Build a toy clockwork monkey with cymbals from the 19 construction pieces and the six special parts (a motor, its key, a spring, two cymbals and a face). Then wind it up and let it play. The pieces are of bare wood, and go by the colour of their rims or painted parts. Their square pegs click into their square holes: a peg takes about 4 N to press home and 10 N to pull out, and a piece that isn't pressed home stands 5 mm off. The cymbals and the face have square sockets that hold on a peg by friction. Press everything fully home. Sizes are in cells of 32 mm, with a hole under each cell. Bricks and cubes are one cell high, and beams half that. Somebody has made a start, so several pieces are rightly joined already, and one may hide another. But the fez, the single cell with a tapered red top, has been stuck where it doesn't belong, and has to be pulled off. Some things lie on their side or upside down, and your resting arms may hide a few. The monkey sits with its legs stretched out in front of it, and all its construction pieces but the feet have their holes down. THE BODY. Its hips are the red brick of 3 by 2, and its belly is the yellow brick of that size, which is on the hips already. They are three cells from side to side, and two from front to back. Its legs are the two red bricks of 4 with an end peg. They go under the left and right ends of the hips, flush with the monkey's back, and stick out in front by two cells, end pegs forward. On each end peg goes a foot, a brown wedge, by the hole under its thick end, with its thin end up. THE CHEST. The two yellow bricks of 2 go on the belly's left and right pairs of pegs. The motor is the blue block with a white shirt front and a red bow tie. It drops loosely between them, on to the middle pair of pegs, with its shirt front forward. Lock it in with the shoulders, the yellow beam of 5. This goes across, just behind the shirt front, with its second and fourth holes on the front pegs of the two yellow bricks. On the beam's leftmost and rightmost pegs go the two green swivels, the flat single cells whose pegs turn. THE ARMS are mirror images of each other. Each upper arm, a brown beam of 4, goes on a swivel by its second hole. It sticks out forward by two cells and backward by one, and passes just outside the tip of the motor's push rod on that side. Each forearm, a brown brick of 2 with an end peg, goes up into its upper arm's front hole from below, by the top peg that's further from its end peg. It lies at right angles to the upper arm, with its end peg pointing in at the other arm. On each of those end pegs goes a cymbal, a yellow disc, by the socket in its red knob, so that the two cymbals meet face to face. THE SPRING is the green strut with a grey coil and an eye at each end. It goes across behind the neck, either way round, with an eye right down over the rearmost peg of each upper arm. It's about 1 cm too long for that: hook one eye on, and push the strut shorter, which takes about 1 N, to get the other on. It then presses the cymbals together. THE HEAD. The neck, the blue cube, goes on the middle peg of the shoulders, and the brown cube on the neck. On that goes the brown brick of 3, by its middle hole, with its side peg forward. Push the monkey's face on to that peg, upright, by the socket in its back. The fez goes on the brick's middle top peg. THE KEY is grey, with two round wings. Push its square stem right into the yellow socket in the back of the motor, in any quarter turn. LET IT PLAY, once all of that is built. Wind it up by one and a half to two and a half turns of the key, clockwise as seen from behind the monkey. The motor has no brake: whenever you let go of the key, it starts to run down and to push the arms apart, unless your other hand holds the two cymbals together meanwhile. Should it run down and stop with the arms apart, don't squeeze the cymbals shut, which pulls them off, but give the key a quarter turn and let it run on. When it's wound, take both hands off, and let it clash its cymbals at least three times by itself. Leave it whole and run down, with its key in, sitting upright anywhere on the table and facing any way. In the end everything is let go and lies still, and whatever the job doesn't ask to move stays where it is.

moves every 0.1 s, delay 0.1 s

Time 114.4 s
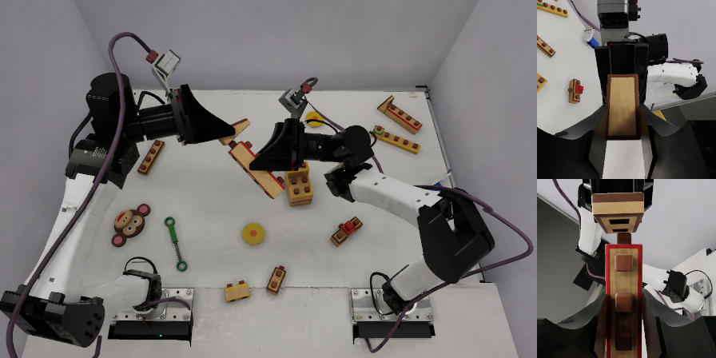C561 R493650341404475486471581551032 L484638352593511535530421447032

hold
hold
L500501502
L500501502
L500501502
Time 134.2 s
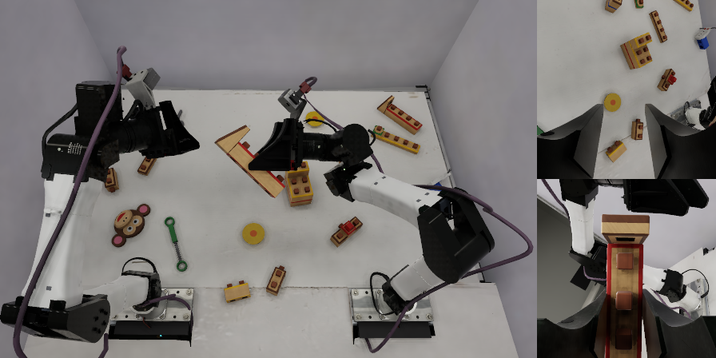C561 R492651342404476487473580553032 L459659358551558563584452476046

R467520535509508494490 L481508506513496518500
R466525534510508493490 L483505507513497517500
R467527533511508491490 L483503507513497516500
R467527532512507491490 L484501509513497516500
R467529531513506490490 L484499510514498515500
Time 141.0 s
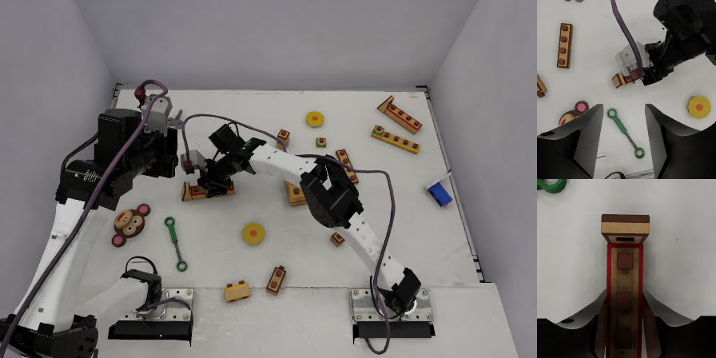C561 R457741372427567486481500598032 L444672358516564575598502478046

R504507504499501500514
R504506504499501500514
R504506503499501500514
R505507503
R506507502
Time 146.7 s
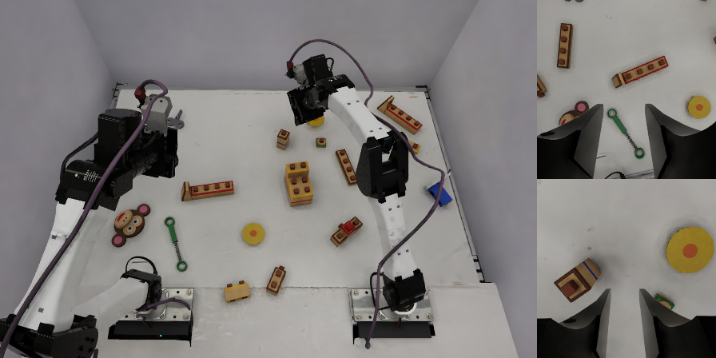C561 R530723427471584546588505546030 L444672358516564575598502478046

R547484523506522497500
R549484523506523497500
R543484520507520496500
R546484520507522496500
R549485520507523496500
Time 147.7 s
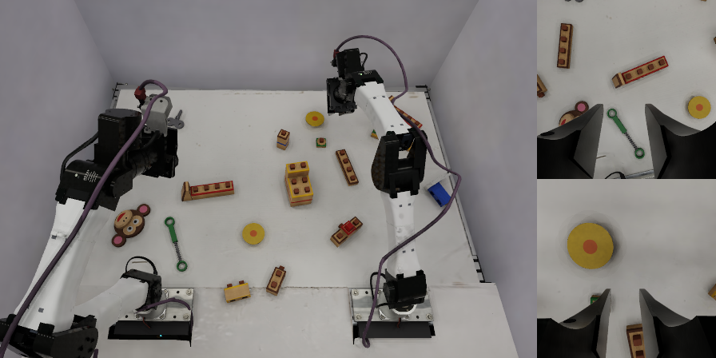C561 R559723437497584555600502504030 L444672358516564575598502478046

R553486511507523495500
R547485510507521495500
R551485509507522495500
R554483509507523495500
R549483508507521495500
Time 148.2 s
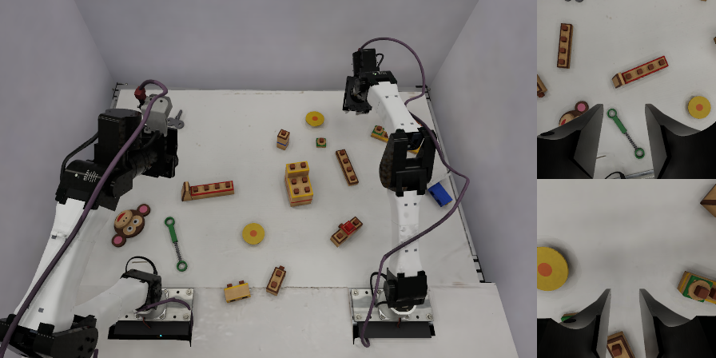C561 R571724439509583556599500484030 L444672358516564575598502478046

R553483506507522494500
R555483505508523494500
R549483504508521494500
R553484502508522494500
R556481501508524494500
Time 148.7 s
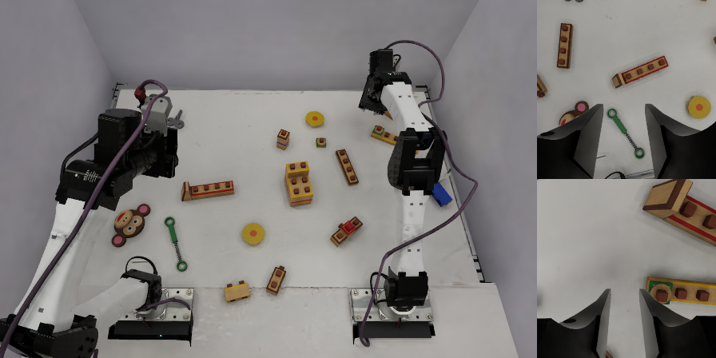C561 R588725439523581554592499461030 L444672358516564575598502478046

R550478502508521493500
R554476500509523493500
R555476499509523493500
R550477499509521493500
R549479498508520493500
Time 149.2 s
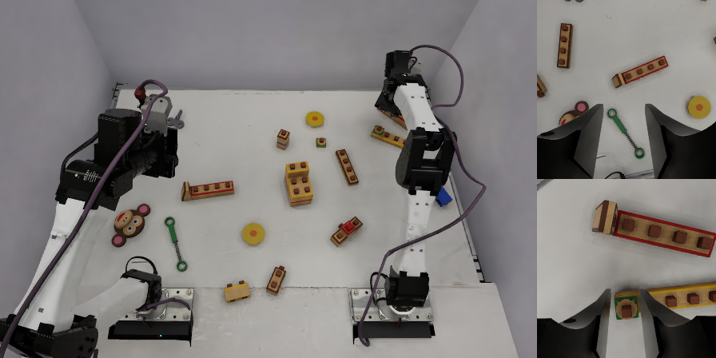C561 R601725439535579551583499444030 L444672358516564576598502478046

R545482497508519493500
R540483497507517493500
R536485497506515493500
R528483498505511493500
R523487500505509493500
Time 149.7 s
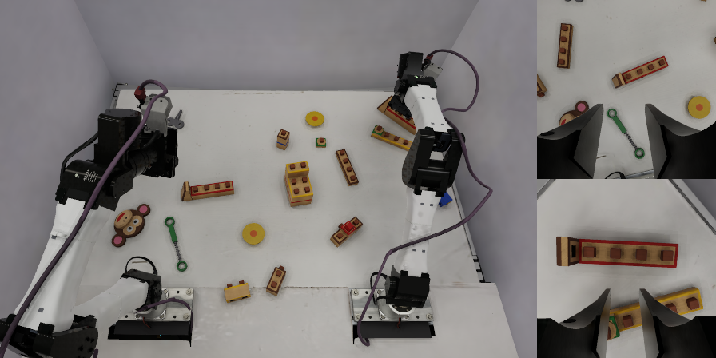C561 R612724438545576548572501431030 L444672358516564576598502478046

R519490501504507493500
R518494502503506494500
R518495502502505494500
R519498502502505494500
R519501502502505494500
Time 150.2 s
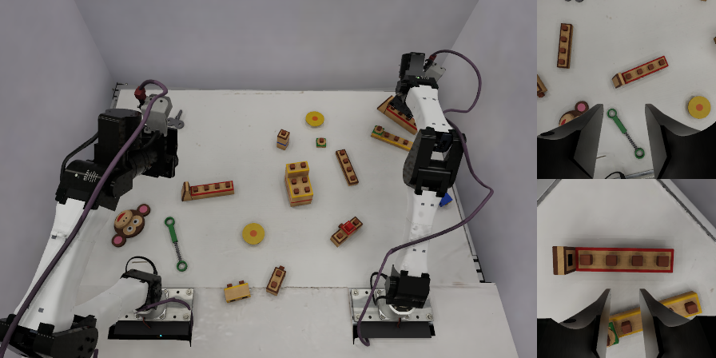C561 R614725439546575548571501430030 L444672358516564576598502478046

R519500502502505494500
R517499501501505494500
R516498499501504494500
R515498498500504494500
R515496498501504494500
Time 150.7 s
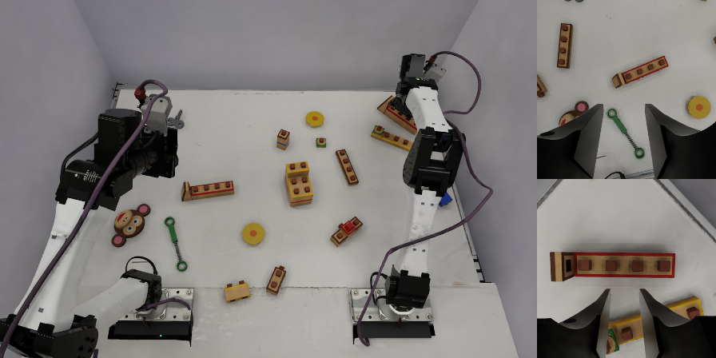C561 R614726440546574549571502430030 L444672358516564576598502478046

R515495498501504494500
R514495498500504495500
R511495498500503496500
R507495499500502497500
R503495500
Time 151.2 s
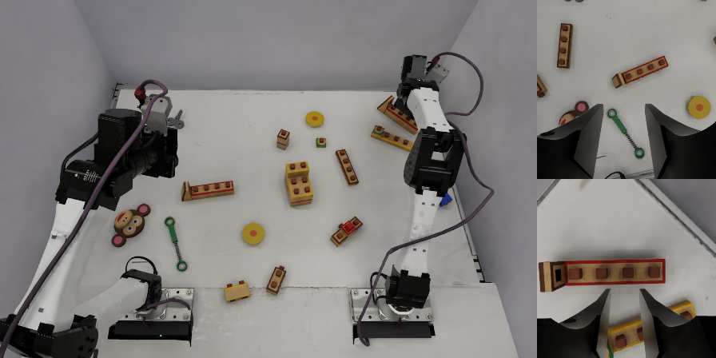C561 R618726439551572547568499427030 L444672358516564576598502478046

R500496502
R498496502
R498496502
R498497502
R498498501
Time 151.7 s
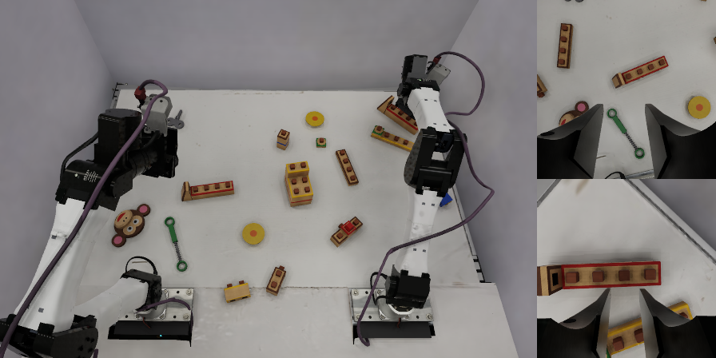C561 R619725439552571547568499426030 L444672358516564576598502478046

R498499501
R498501499
R498501499
R498503499
R498503499
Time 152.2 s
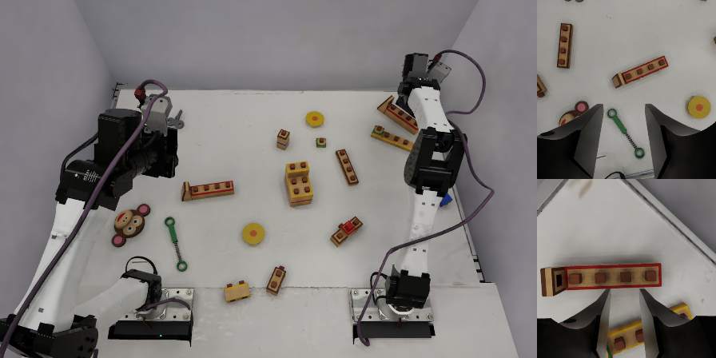C561 R619724440552571547568499426030 L444672358516564576598502478046

R498503499
R498502500
R498502500
R499502500
hold
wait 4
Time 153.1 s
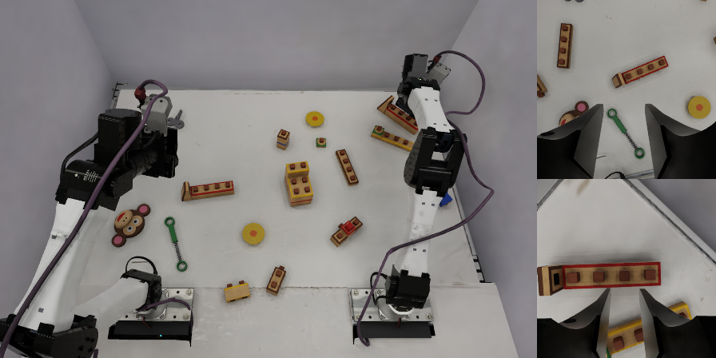C561 R619725439552572547568499427030 L444672358516564576598502478046

hold
R502504506502498500500
R505509511504496500500
R507516511503497499500
R509523509
R511526504
R511525501499501500500
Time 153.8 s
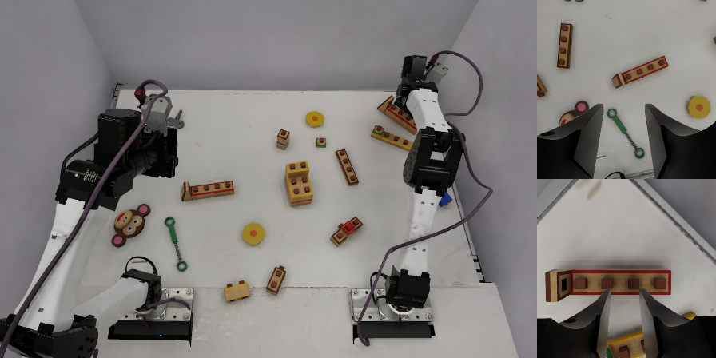C561 R619728443551570550570500429030 L444672358516564576598502478046

R510519499
R509514500499501500500
R507507500500501500494
R506505500501501500494
R506501501
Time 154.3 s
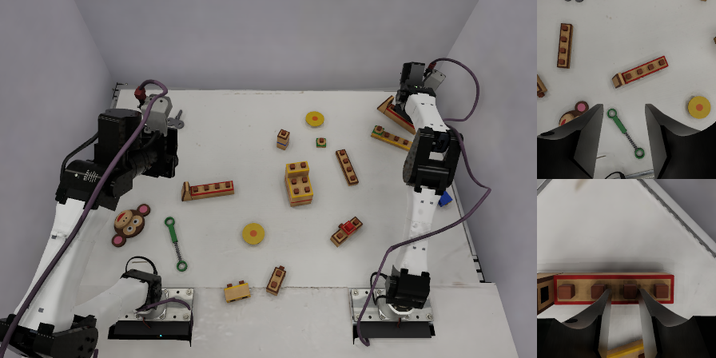C561 R620735442550572548570498429024 L444672358516564576598502478046

R506499501
R506499501
R506499501
R505499501
R503500500
R501501499500500500476
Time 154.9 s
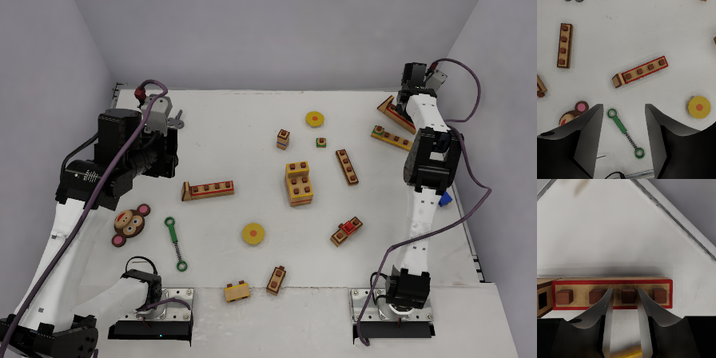C561 R622734443551571549570500428024 L444672358516564576598502478046

R499501499499500500476
R499500499499499500486
R499500499499500500487
R499500499499500500487
R499500499499500500487
R499492499
R499483499
R499472499
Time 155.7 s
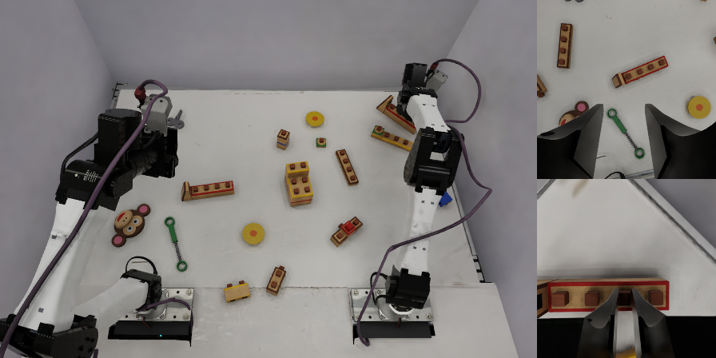C561 R622734442551571548570499428014 L444672358516564576598502478046

R499461500
R500464503
R500475502
R499487500
R499491500
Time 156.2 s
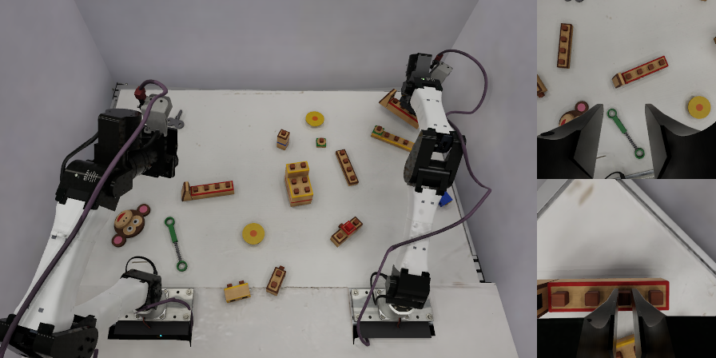C561 R622727442551572547570498428014 L444672358516564576598502478046

R499489502
R500488503
R500488504503500500490
R500488505504500500490
R500490504503500500490
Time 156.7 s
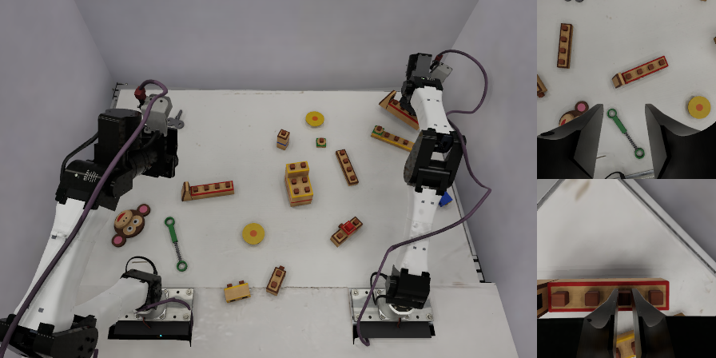C561 R622727442551572547570498428014 L444672358516564576598502478046

R500493503
R500493503
R500494502
R500496501
R500496501
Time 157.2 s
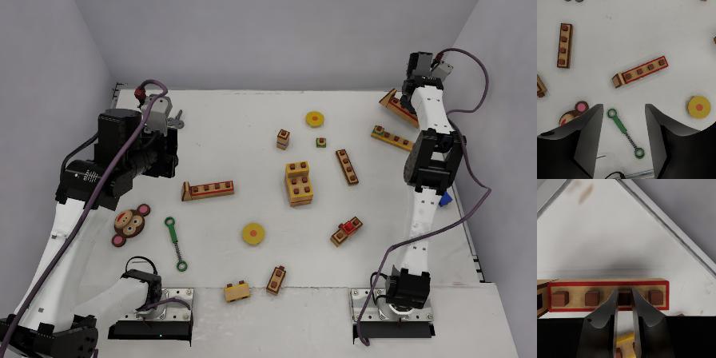C561 R622726442550572548570499429014 L444672358516564576598502478046

R500496501
R500496501
R500496501
R500496501
R500496501
R500496501
R500497501
R500497501
R500497501
R495488498502499500490 L498501499
R489479495502497500490 L497501499
R483468488503496500490 L497501499
R481462483503495500490 L498501499
R478464482502495500490 L498501499
R475468481502494501490 L498501499
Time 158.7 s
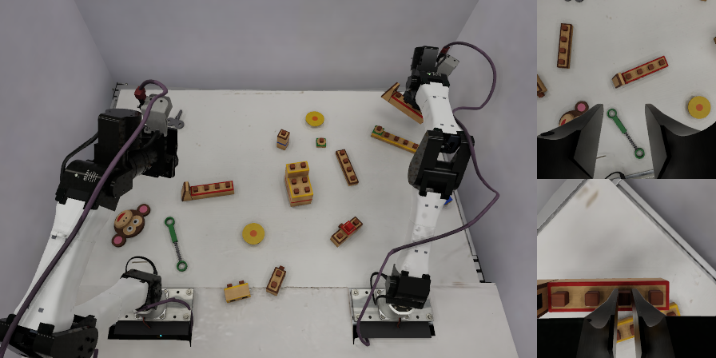C561 R619712438550569553571503430014 L444672358516564576598502478046

R475475479500493501490 L498501499
R475482474498493501490 L499501499
R482493481497494501490
R478495480497494500490 L500502499
R474496478497493501490 L500502499
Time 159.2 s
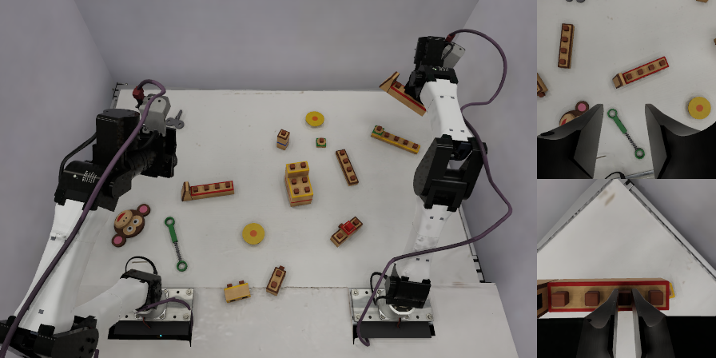C561 R612697432546565560575508434014 L444672358516563576598501479046

R468497474496492501490 L500503500
R459498481497490501490 L500503500
R454502489497490500490 L500502500
R449512494496490500490
R462521496494492500490
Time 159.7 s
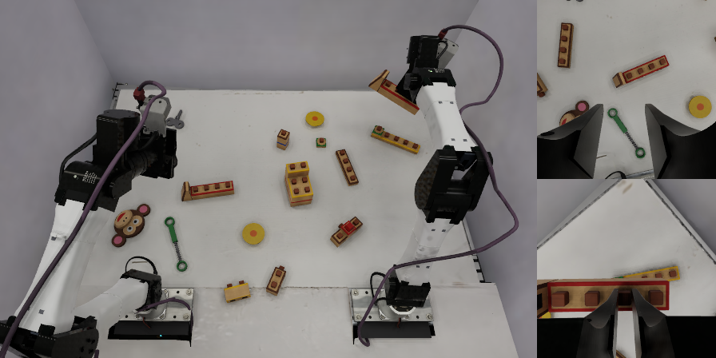C561 R598689426539564566581510442014 L444672358516564576598502478046

R464525495494494500490
R465522494495494500490
R459521494495494500490
R467517495496495501490
R463514494497495501490
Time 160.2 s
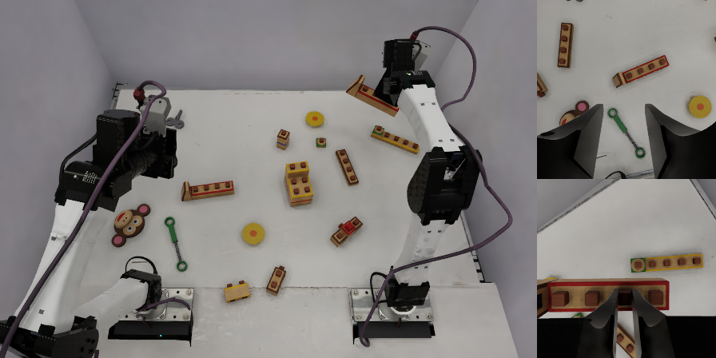C561 R583693425531566568587508452014 L444672358516564576598502478046

R464514492497496500490
R458515490497495500490
R468516491497497500490
R466516489496496500490
R467517488497497499490
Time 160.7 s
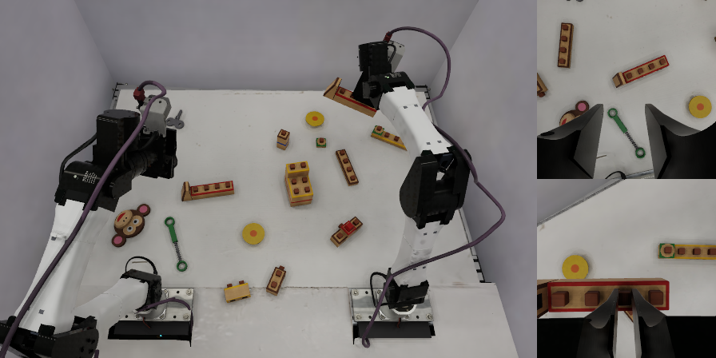C561 R569692424525567570591510459014 L444672358516564576598502478046

R462516486497496499490
R471516488497497499490
R468515487497496499490
R469515486497496499490
R464516483497496499490
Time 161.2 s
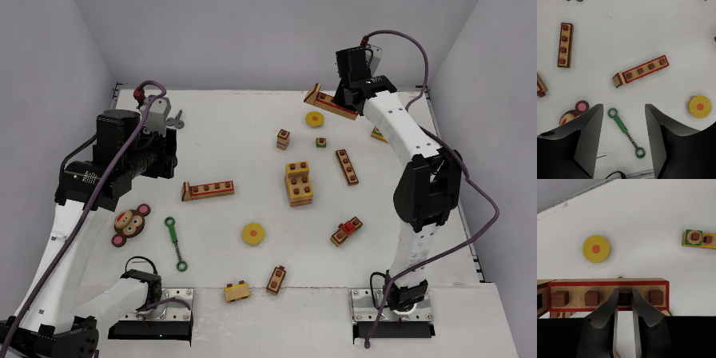C561 R556693420519567572594510466014 L444672358516564576598502478046

R472515486497497499490
R469516484497496499490
R469516483497497498490
R464517480497496498490
R473516484497497498490
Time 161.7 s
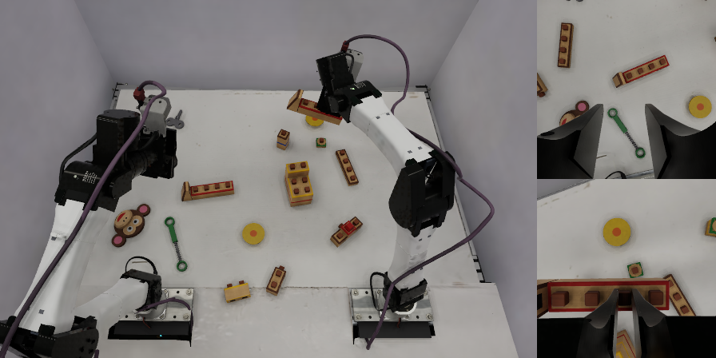C561 R541693415512567573596511475014 L444673358516564575598502478046

R471517480497496498490
R473517479497497498490
R468517476497496498490
R475515482497497498490
R473516479497496498490
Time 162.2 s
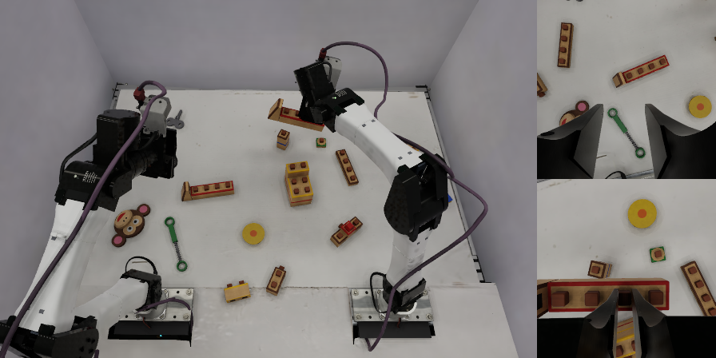C561 R527694408504567574598512484014 L444673358516564575598502478046

R475517477497497498490
R470517473497496497490
R478516478497497497490
R475516475498496497490
R478517474497496497490
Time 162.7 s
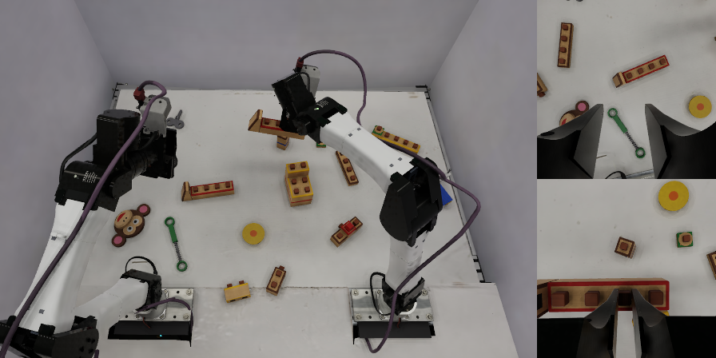C561 R516694401498567574599512492014 L444673358516564575598502478046

R474517470497496497490
R480516477498497497490
R479517474498497497490
R480518472498497496490
R476517468498496497490
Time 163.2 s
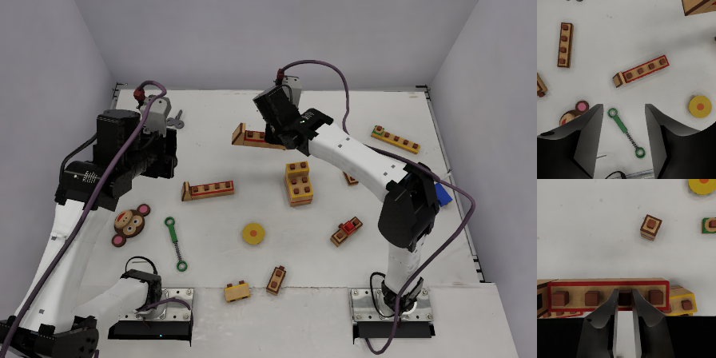C561 R505695392491568573599513500014 L444673358516564575598502478046

R482515475498497497490
R482516472498496497490
R483517471498497496490
R480518466498495496490
R484517473498497496490
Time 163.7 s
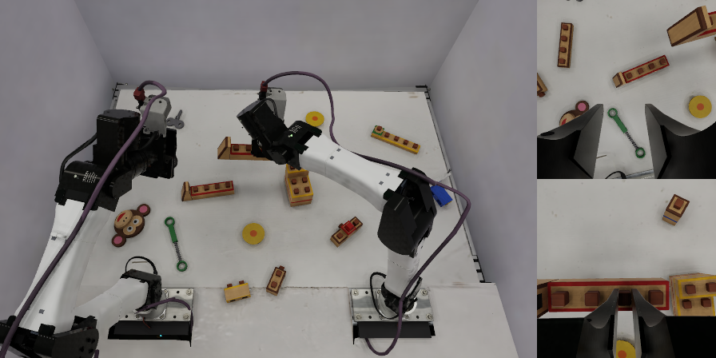C561 R495695381484567572599514509014 L444673358516564575598502478046

R485518469498496496490
R487518469499497496490
R484518464499496496490
R488517472499497496490
R484520472499497496490
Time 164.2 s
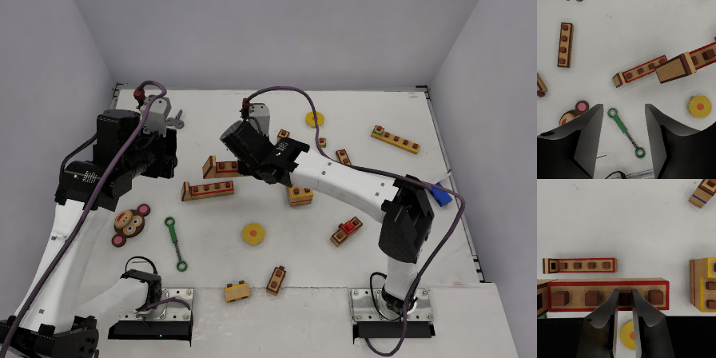C561 R485696368476568570597514519014 L444673358516564575598502478046

R485524474499498495490
R482528471499498494490
R479540479499500492490
R477553489499502490490
R476564501499506488490
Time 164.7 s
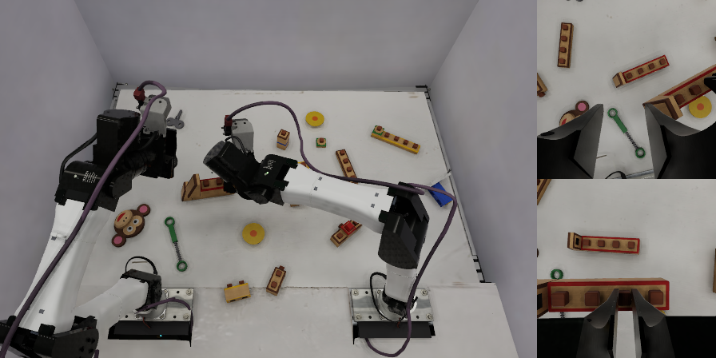C561 R478697359472567568596515525014 L444673358516564575598502478046

R484556506499506489490
R486553506500506489490
R486549503501506490490
R483550503501506490490
R490549501500505490490
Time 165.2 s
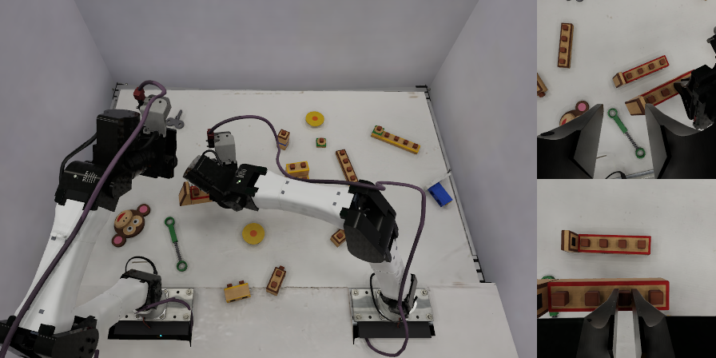C561 R468710361478569569597510521014 L444672358516564576598502478046

R498552499500504489490
R503548499500504489490
R503545500501504490490
R501545500501504491490
R502543499501503492490
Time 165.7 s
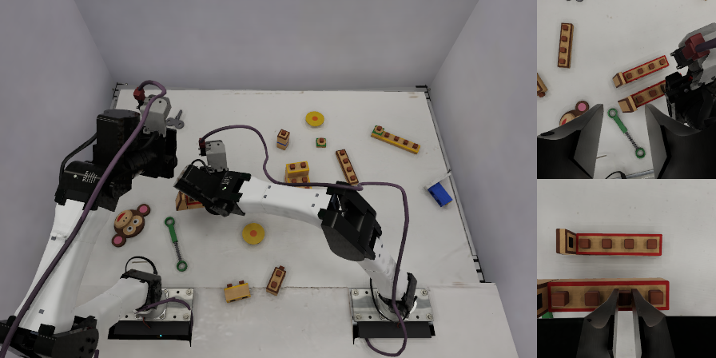C561 R466720360483571569598505519014 L444672358516564576598502478046

R503538500501503493490
R504535500501503494490
R505537500501503493490
R507541499500503492490
R509545498500502491490
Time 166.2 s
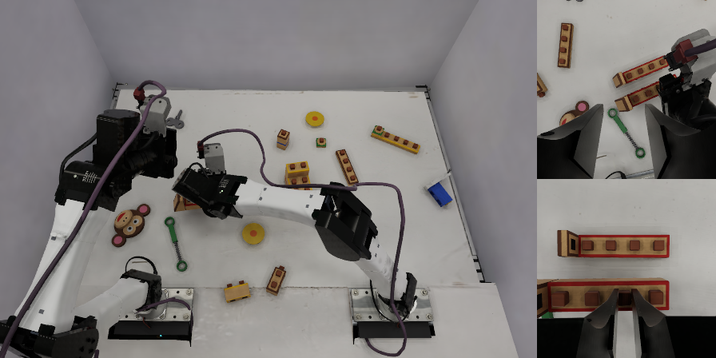C561 R464721361482569570598507519014 L444672358516564576598502478046

R511545497499502490490
R512542496499502490490
R512540496499502490490
R512539496499502490490
R513539496499502490490
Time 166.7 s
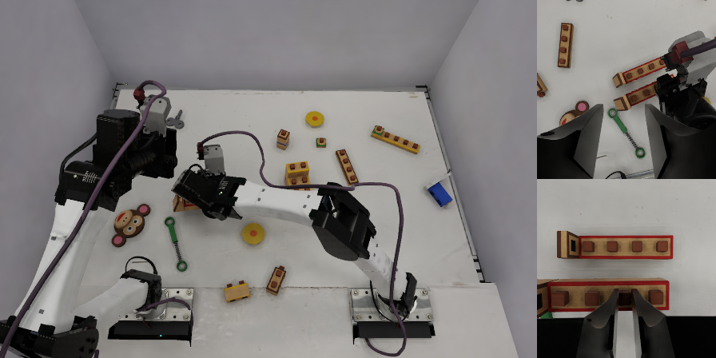C561 R463723361482569570598507518014 L444672358516564576598502478046

R513539496499502489490
R513536496499502490490
R510526496499501492490
R507511498500501496490
R502497500
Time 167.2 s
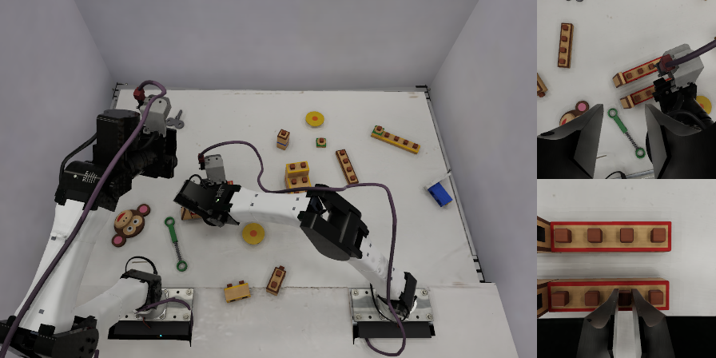C561 R466734360489571569599499517014 L444672358516564576598502478046

R501494501
R500494501
R500495500
R500495500
R499495500
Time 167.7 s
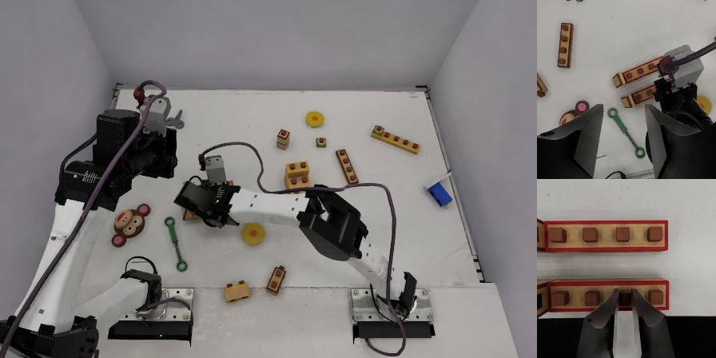C561 R467734360490571570599498516014 L444672358516564576598502478046

R499495500
R499495500
R499495500
R499495500
R499496500
R499498501
R499498501
R500498501
R500498501
R500498501
R499498500
R499498501
R499498500
R500498501
R499498500
R499498500
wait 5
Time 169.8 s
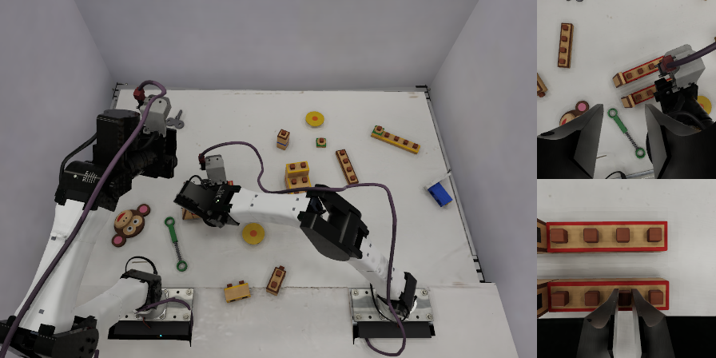C561 R467734360490571570599498516014 L444672358516564576598502478046

hold
R500502500
R499502500500499500490
R499503500
R499502500
R499502500
R499503499
R499502500
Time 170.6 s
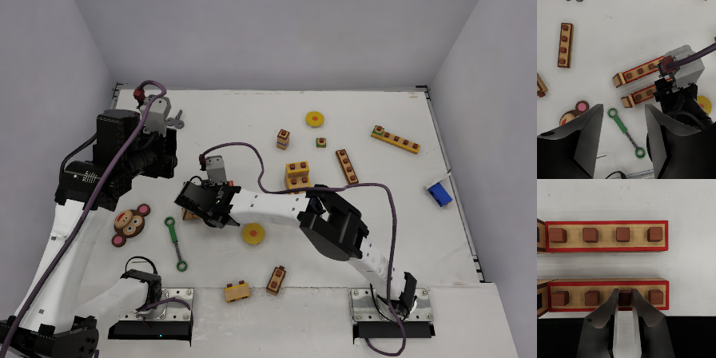C561 R467734360489571570599499516014 L444672358516564576598502478046

R499502500
R500502500499499499514
R500502499499499499514
R500502499499499499513
R500502499
R500502499
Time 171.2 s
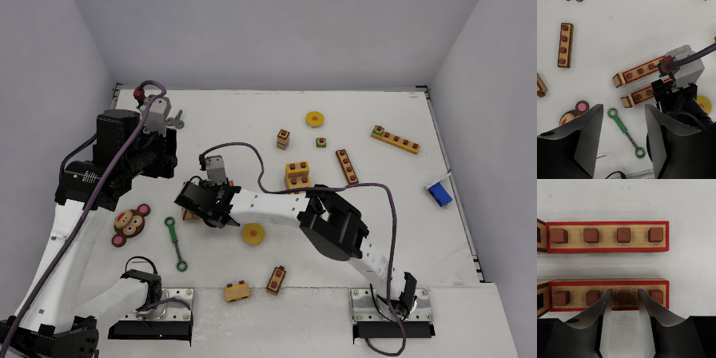C561 R467734360489570570599499516026 L444672358516564576598502478046

R500502499
R500502499
hold
hold
hold
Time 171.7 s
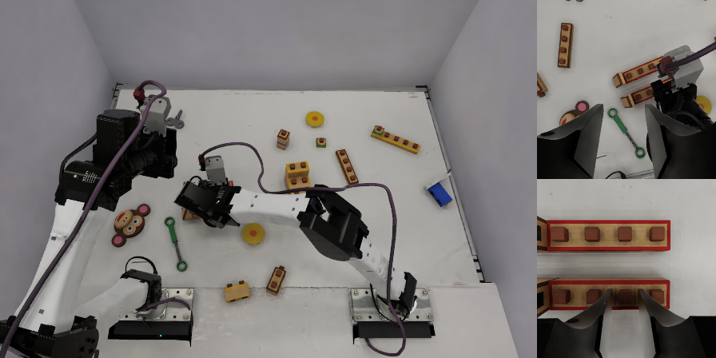C561 R467734360489571570598499517026 L444672358516564576598502478046

hold
R501491496
R502482492
R503470487501501503500
R502460482502502506500
R502462480505504514500
R506475480506506519500
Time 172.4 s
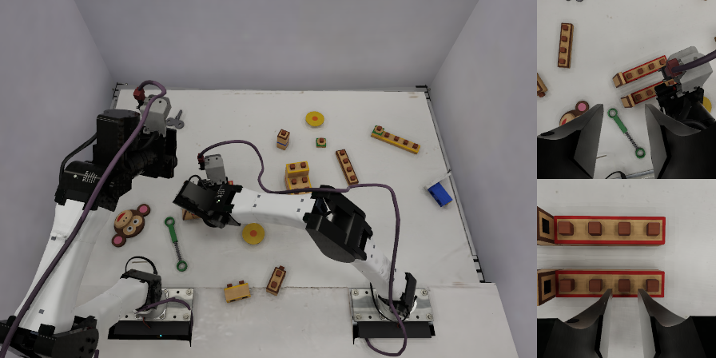C561 R466725356485570570598502518026 L444672358516564576598502478046

R514492482507508522500
R512499487507510526500
R511496489508510529500
R509488490508510533500
R511482489509510535500
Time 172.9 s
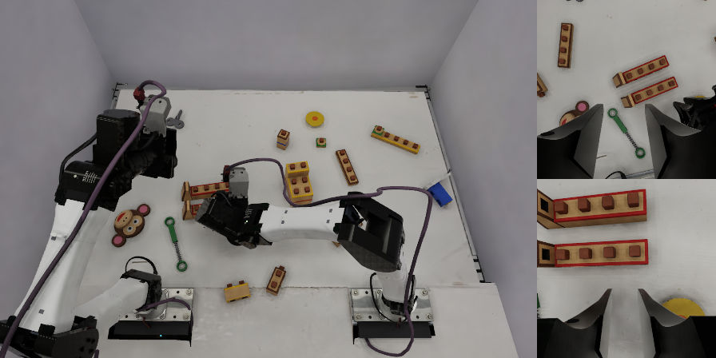C561 R477726347475563574597522513026 L444672358516564576598502478046

R514480489508510536500
R517481489507510535500
R520483489506509534500
R518484492505508530500
R515485494504507526500
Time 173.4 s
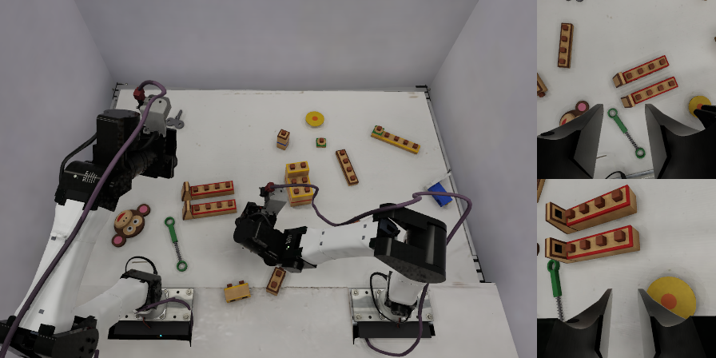C561 R487724341462548579585551509026 L444672358516564576598502478046

R506486499503506519500
R501489501502505513500
R499493502502504509500 L509502504499500497540
R501498501501503505500 L518503508498500495540
R502500500501503504500 L531504513497499493529
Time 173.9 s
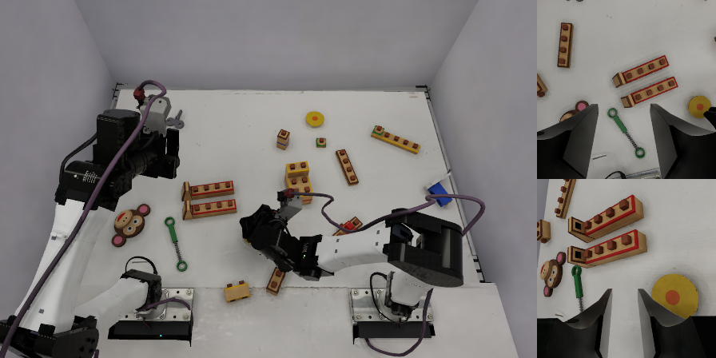C561 R488719341458541581577563508026 L445673358516565575598500478084

R503502499500503503500 L541503516497499491500
R503503500500502502500 L540500517499497490500
R503502500 L539498517500496489500
R502502501 L540497516500495489500
L542496516500495489500
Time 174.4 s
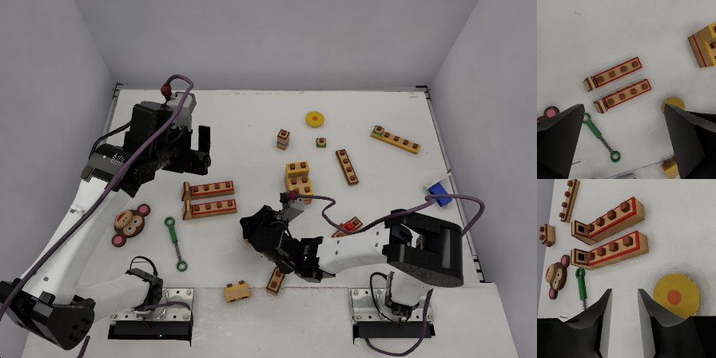C561 R489720340459539582576565507026 L461677362524568569597490476086

L545495516498494490500
L545495517497493491500
L543495516497493492500
L542498517494491495500
L540500518492490497500
